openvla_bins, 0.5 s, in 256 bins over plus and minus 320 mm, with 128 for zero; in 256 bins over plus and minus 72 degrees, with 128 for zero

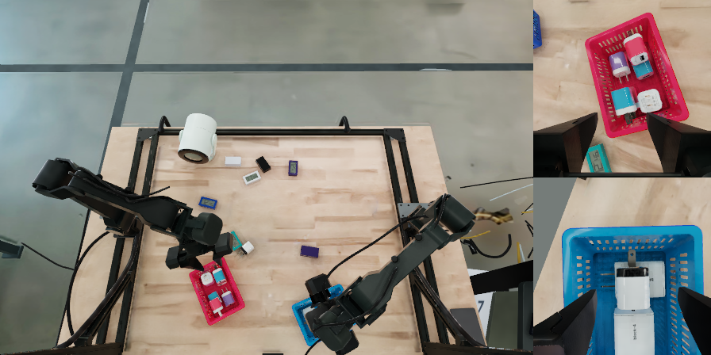R 142 378 859, -32 52 79, -38 -84 39, 53. L -158 251 902, 32 73 60, -95 28 16, 53. Camera 1027, 0 -43 -91

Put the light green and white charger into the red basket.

128 128 128 128 128 128 171 117 108 141 149 138 150 172
